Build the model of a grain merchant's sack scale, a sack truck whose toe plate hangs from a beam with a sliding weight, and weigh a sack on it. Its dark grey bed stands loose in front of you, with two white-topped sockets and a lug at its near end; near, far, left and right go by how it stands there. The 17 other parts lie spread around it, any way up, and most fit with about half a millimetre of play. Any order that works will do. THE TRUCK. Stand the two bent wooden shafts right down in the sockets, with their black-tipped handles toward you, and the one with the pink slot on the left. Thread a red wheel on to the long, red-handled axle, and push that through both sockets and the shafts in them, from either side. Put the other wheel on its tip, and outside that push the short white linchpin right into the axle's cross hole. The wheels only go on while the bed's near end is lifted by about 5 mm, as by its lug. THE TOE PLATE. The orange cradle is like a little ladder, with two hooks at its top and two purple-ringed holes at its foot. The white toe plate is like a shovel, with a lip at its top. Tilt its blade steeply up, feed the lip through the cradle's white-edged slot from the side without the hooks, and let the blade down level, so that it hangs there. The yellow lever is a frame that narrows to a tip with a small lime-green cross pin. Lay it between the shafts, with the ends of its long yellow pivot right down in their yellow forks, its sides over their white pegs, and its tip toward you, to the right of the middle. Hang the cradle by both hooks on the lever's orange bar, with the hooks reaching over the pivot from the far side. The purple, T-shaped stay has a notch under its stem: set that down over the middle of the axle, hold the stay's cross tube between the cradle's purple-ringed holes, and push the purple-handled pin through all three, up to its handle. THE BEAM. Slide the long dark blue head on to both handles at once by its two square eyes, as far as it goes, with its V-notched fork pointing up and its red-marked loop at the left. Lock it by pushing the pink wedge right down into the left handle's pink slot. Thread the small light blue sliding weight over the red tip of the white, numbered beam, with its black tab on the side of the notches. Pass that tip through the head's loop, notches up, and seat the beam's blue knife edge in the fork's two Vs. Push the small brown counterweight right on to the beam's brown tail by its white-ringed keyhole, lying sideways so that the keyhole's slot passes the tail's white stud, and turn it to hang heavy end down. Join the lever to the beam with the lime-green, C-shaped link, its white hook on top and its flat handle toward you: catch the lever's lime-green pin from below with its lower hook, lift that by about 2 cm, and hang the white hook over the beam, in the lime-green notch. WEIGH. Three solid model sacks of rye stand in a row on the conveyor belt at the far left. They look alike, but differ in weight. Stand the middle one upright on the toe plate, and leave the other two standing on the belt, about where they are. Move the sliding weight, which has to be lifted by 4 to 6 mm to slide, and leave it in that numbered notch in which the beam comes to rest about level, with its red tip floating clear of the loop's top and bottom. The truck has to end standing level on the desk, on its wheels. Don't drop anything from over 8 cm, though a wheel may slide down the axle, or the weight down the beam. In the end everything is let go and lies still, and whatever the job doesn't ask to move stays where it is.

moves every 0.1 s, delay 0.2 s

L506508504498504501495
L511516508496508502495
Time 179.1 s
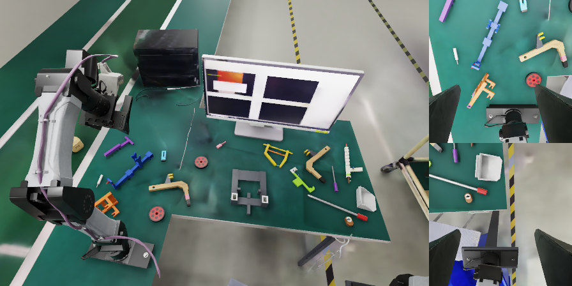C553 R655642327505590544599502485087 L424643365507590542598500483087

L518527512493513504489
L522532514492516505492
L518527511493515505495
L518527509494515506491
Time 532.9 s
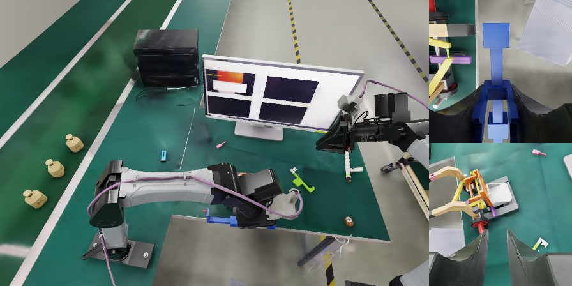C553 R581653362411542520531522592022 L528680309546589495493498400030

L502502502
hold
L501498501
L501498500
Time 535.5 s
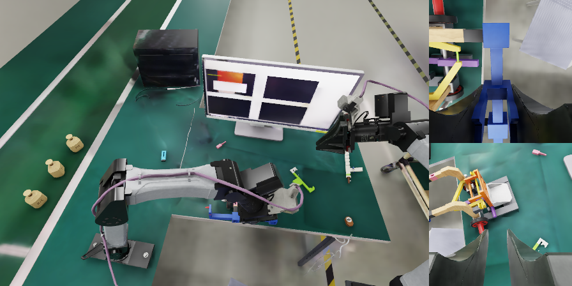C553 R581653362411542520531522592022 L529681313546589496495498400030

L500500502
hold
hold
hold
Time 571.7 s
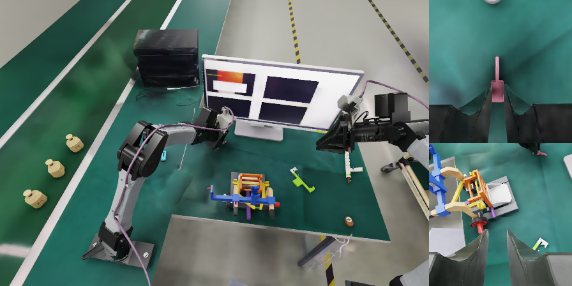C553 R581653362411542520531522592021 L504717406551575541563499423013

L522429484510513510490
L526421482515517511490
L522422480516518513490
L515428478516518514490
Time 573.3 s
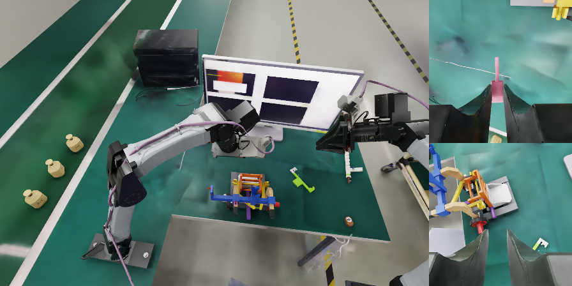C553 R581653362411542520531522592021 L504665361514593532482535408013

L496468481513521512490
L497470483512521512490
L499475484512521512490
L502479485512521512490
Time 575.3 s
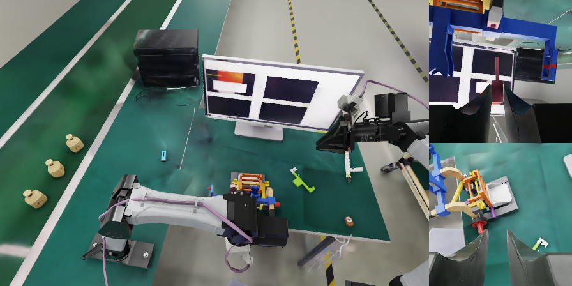C553 R581653362411542520531522592021 L515663324502573568400507496013

L505508499505506505490
L503509500504504505490
L502507499504504504490
L503508499504503503490
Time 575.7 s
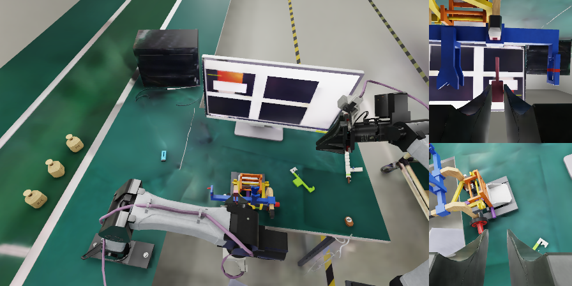C553 R581653362411542520531522592021 L517666323503570571400502503013

L503508499503503503490
L503506499503503503490
L503504500503502503490
L502502500503502503490
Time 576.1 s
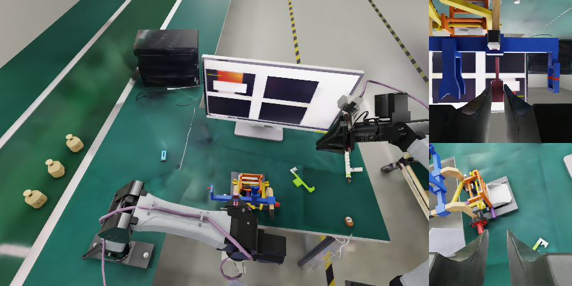C553 R581653362411542520531522592021 L517668322504570572400501504013

L503501500503502502490
L502501500503502502490
L503501500502502502490
L502500501502502502490
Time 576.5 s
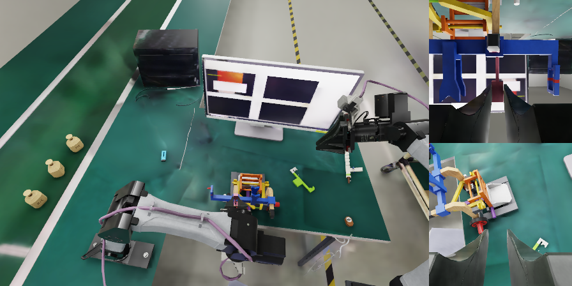C553 R581653362411542520531522592021 L517669322504569572400501505013

L502500501502501502490
L502500500
hold
L502498500
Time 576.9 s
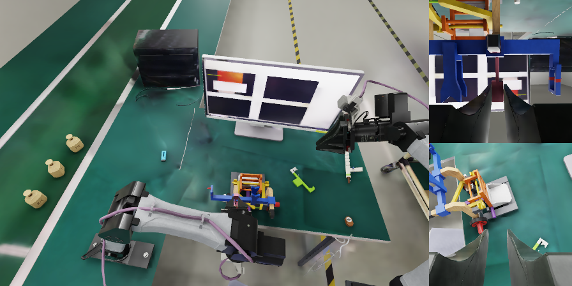C553 R581653362411542520531522592021 L517669322504568573400499506013

L501497500
L501497500
L501497500
L502497500
L501498501
L501501501
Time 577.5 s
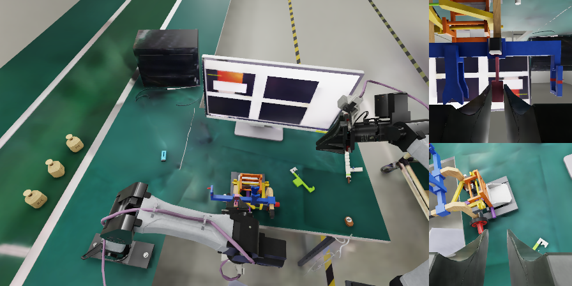C553 R581653362411542520531522592021 L518669322504568573400499506013

L500503501500500502490
L500505501
L501507500
L500507500500500503490
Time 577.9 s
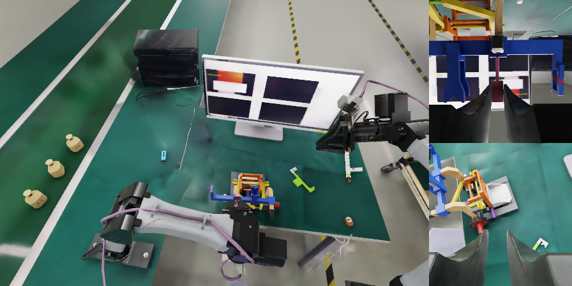C553 R581653362411542520531522592021 L518669322504568573400499506013

L500508500500500503490
L500506501
L500504500
L500504500
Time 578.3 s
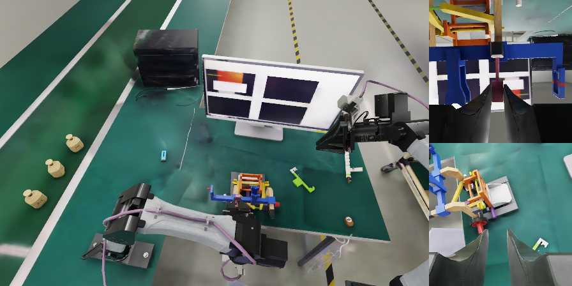C553 R581653362411542520531522592021 L518670322503567574400497507013

L500504500
L500504500
L500504500
L500504500
L500503500
L500503500
L500502500
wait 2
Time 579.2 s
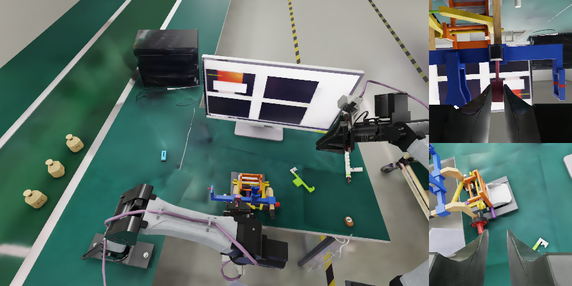C553 R581653362411542520531522592021 L518671322502567574400495507013

L500503500
L500504500499500498490
L499507500
L499510500
L499511499500501498490
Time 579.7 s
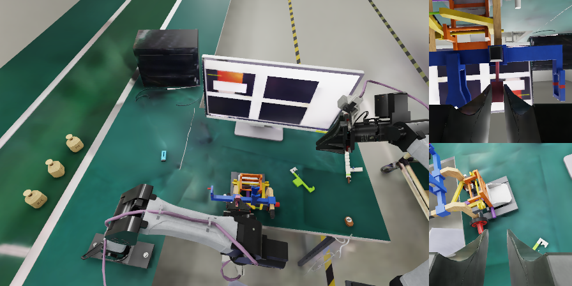C553 R581653362411542520531522592021 L518672322502567574400495507013

L498511499
L498508500
L498506500
L498506500500501497490
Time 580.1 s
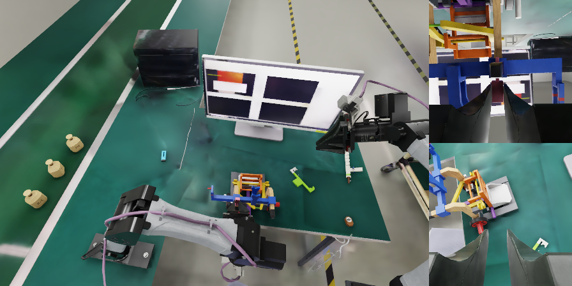C553 R581653362411542520531522592021 L518676322502568574400496507013

L498505500
L498502500
L498502500
L498502500
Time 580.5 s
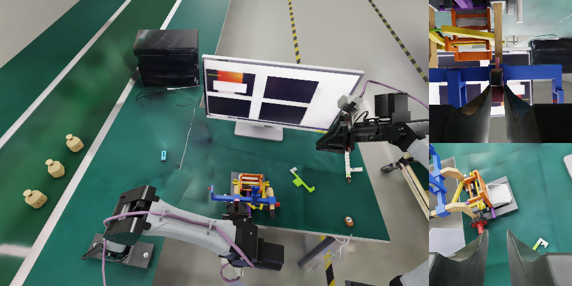C553 R581653362411542520531522592021 L518677322504567574400497507013

L498502500
L498502500
L498502500
L498502500
L498502499
L498502499
L498502500
L498502500
L498502500
L498502499
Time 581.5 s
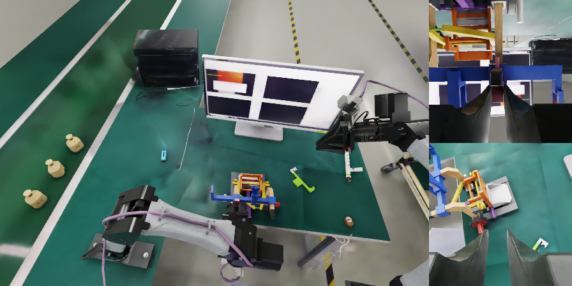C553 R581653362411542520531522592021 L518677322505567574400498508013

R503508500497503498500 L498502499499500500514
R505516501494505496500 L498502499499500500512
R510528500489510492506 L499494494499500500510
R515537500485513489506 L497484490
R518543498483515487507 L497478477502501501500
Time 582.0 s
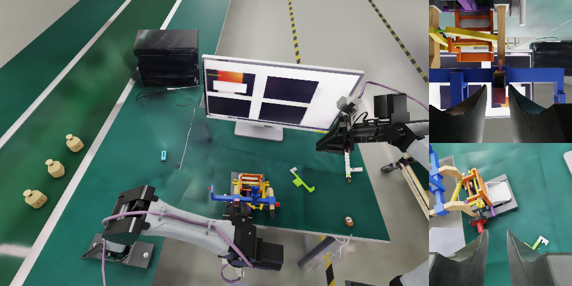C553 R582656362413545521534524591023 L518678322505568573400499508024

R520544498483517487500 L500476466503503500500
R521543496483517487506 L496492462505506503500
R522540495484516487500 L493508464507507506500
R519530496488513489500 L491515473508506507500
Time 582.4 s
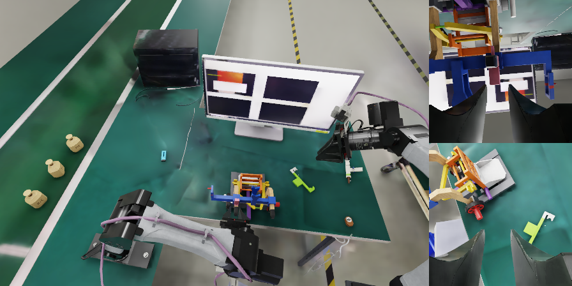C553 R587669360422558523550534580032 L516672312505567574401492514024

R519528495489513489500 L487524480509506508500
R520529494489513489500 L486528484509506507500
R520529492488513489500 L487530485510507507500
R524532489487514488508 L486530486510507506500
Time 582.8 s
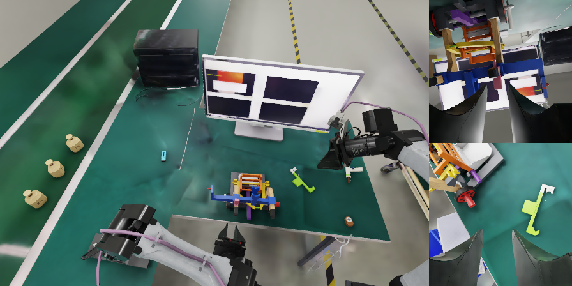C553 R591678358431569524562538569034 L512680303506564576404481523024

R527535487486516486508 L485530488510507506500
R530538484485517484508 L490517494508505503500
R532536483485518483500 L496506499506502500500
R533535481486518482506 L500498501505501498500
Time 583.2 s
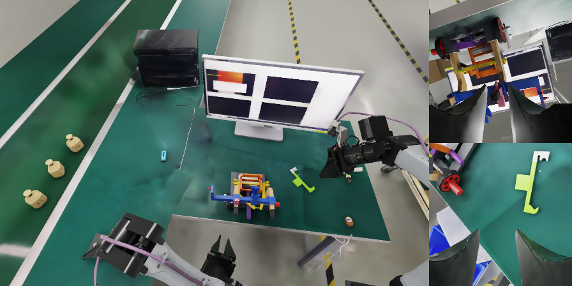C553 R598688353443580521574539555043 L507691298506560580409471529024

R535534480486518481500 L501497502505500498500
R536532478487518480500 L501497502505500498500
R536530477487518480500 L501497501504500498500
R528521484491513485500 L501497501504500499500
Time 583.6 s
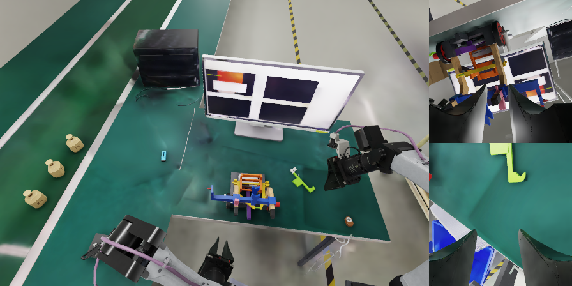C553 R605698347458589515586534539049 L507691298507559580408472529024

R528519483492513485500 L500498500
R529519481492513484500
R526517481492511486500
R525513483494510486500
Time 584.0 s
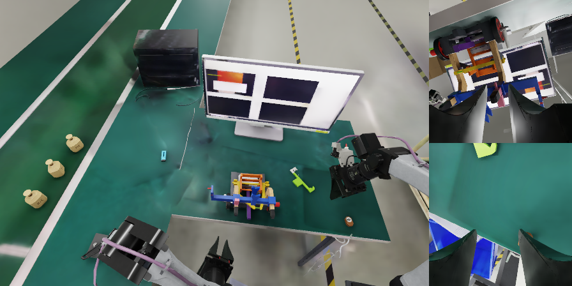C553 R613705340473596509594524525049 L507691298508556582408472528024

R523511485495509487500
R522511484495509488500
R520509486496508489500
R516506490497506491500
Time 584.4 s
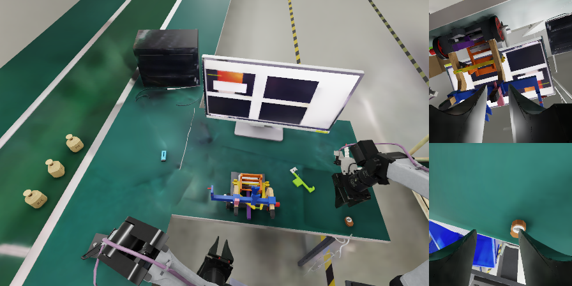C553 R618709334485599503598514516049 L507691298508556583408472527024

R515504491497506492500
R514503491498505493500
R514504490497505493500
R513504490497505493500
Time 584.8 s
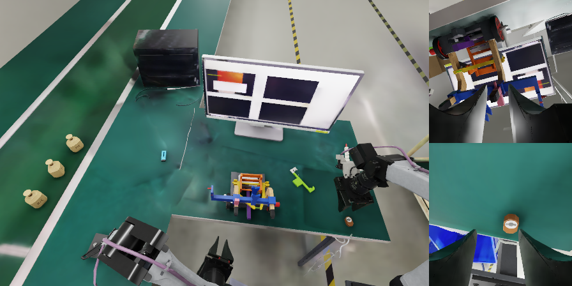C553 R621711331491600500599509511049 L507691298508556583408472527024

R513503491498505493500
R513504491498504493500
R511502493498504495500
R509501495499503496500
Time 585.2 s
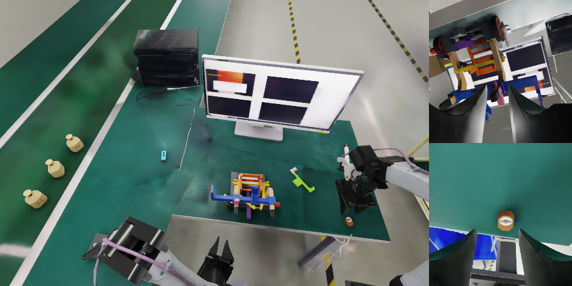C553 R623712329495600498600505509049 L508691298508556583408472528024

R507500496499503497500
R506500496499502497500
R506500496499502497500
R506500496500502497500
R505500497
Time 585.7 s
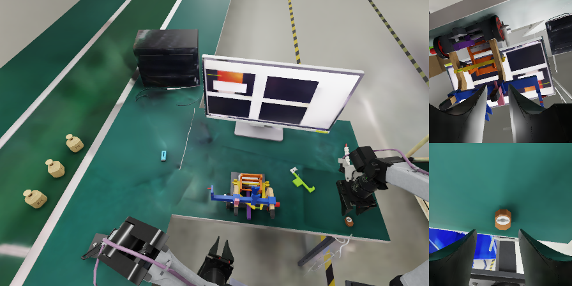C553 R624712329497600498600503508049 L508691298508556583408472528024

R504499498
R502498500
R501498501
hold
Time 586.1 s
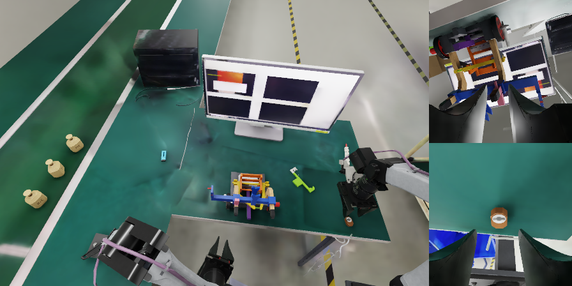C553 R625713328499600496600501506049 L508691298508556583408472528024

hold
hold
hold
hold
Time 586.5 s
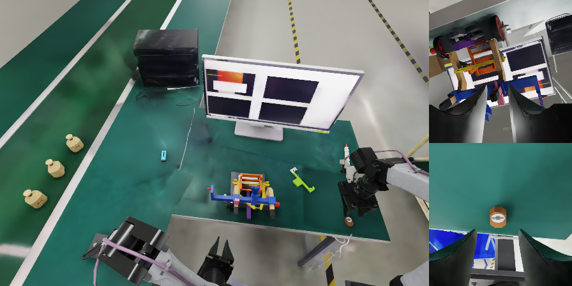C553 R625712328499600497600501506049 L508691298508556583408472528024

R500506498499499500500
R500512496498499500500
R500511497
R500513498
R500514498
R500514497498499500500
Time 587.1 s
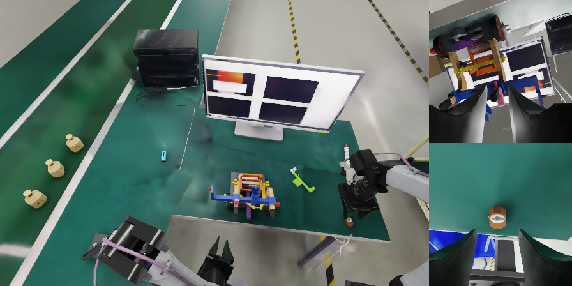C553 R626714327499600497600501506049 L508691298508556583408472528024

R500513497
R499514498
R500513498
R500514497497499500500
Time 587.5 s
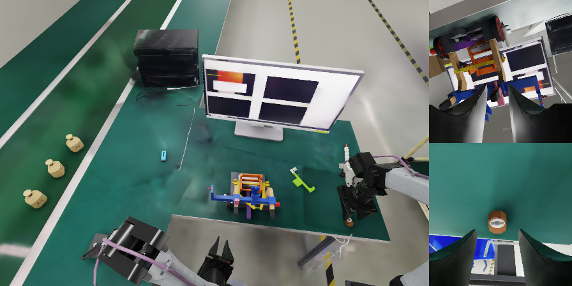C553 R626716326499600497600501506049 L508691298508556583408472528024

R500515497497499500500
R499515497497499500500
R499512497497499500500
R499509498497499500500
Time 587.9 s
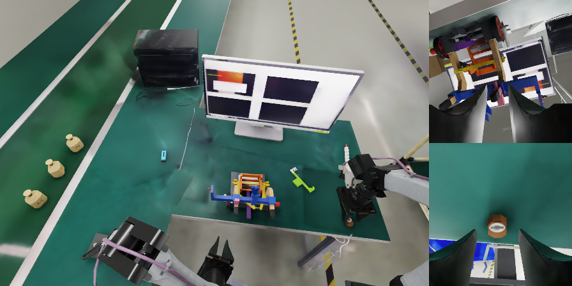C553 R626718325499600497600501506049 L508691298508556583408472528024

R499509499497499500500
R499509499497499500500
R499508499
R499506500
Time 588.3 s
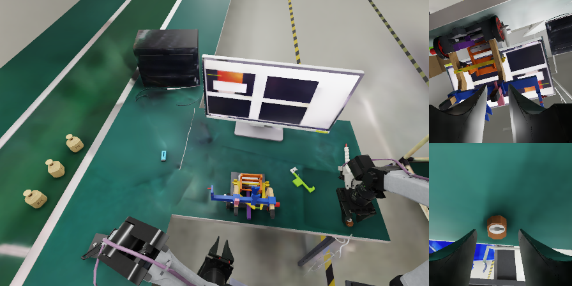C553 R626719325499600496600501506049 L508691298508556583408472528024

R499503501
R499501502
hold
hold
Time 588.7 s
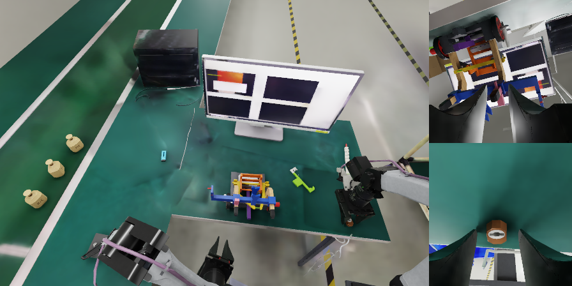C553 R626721324499600494600501506049 L508691298508556583408472528024

R499499502
R499499502
R499499502
R499499502
R499499502
R500499502
R500499502
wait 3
R500500500500500500460
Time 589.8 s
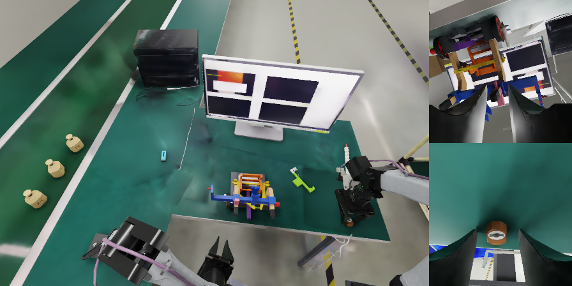C553 R626721325499600494600501507049 L508691298508556583408472528024

R500500500500500500460
R500500500500500500471
R500500500500500500480
R500500500500500500480
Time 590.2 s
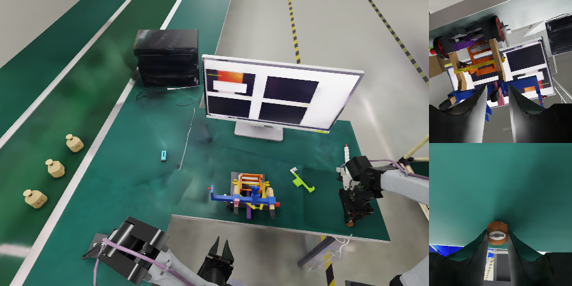C553 R626721325499600494600501507022 L508691298508556583408472528024

R500500500500500500480
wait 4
R500488500 L499497504496496499500
R500476500 L497495507493492497500
R490472511507501502490 L496493510488488495510
R479472523515503504490 L494490513484485493510
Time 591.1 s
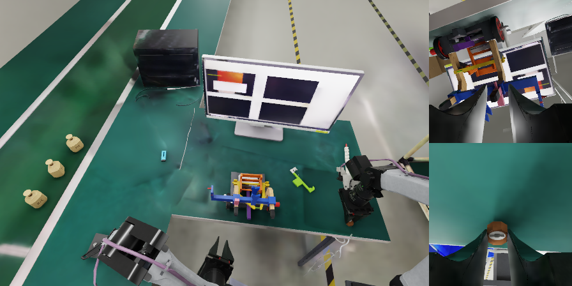C553 R626719324500600492600501506022 L507691298506558581408472527024

R480477520514503504490 L495488510486487493505
R474484522515505506490 L495485507485487491506
R470490524516507508490 L495485506484487491506
R471492520515507508490 L495486506486488491500
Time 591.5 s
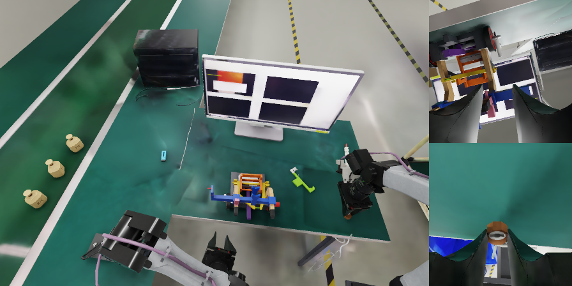C553 R621714331497600505600502507022 L507690302498567574404477518036

R469490515514507510490 L495483506485487490507
R467490514514508511490 L494483505484486490507
R471491509511507510490 L495484505485487491500
R469489507510507512490 L495483503485487490507
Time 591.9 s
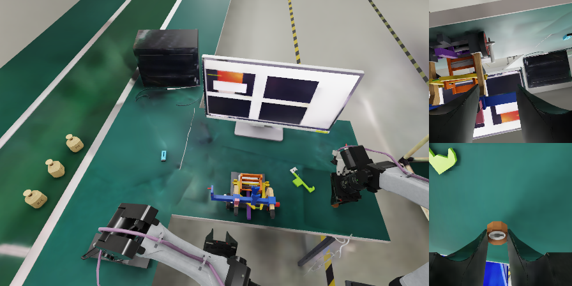C553 R613713341491597522600508504022 L505688304494576565402483509044

R466488508511507513490 L495482502484487489507
R469487506510506513490 L495482502485488489500
R467484503509505514490 L496480502484488488508
R466482504509505515490 L495479502483487488507
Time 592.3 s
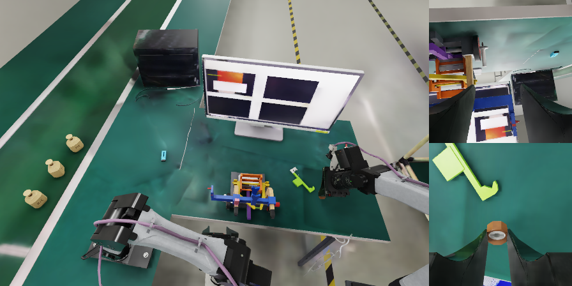C553 R601711349481590539598520502022 L504684307491585552400491498052

R468482503509504514490 L496481501485488489500
R467480500508504515490 L496479500484488489500
R466478499508504517490 L497479499483488488500
R469478498507503516490 L497480500484489489500
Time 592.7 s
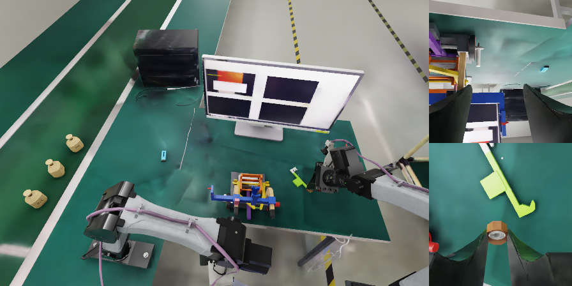C553 R591707353471581550595531503022 L503680308493592539401497487059

R468476495506503517490 L498478500484489488500
R467474494507502518490 L498478499483489487500
R469475493506502517490 L499479499484490488500
R470473490505501517490 L501478500483491487500
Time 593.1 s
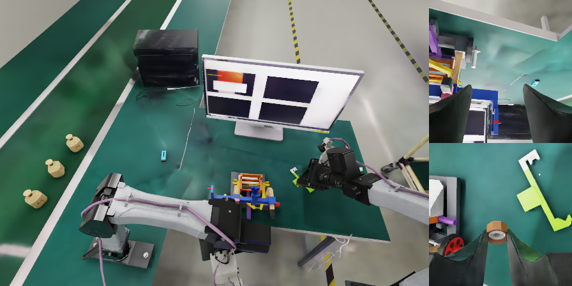C553 R579701357460569560589545507022 L502677310496597524403502476059

R469471489505500519490 L502478500482491487500
R472472489504500517490 L502479500484492488500
R473470486503499518490 L504477500484493486500
R472468484503499519490 L505477501483493485500
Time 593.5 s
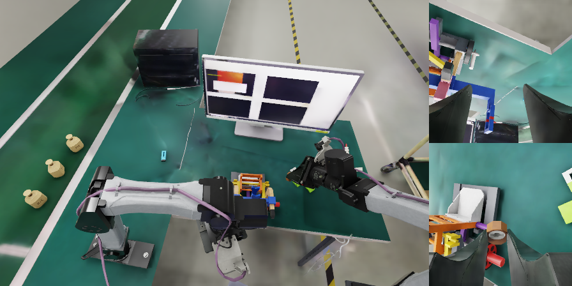C553 R570694357450558565582556512022 L502673312502599511406506467059

R475469484503498518490 L505477502484493486500
R475468481502497519490 L508475504484494485500
R475467479502497520490 L511475505483495483500
R478469478502497518490 L510476505485496484500
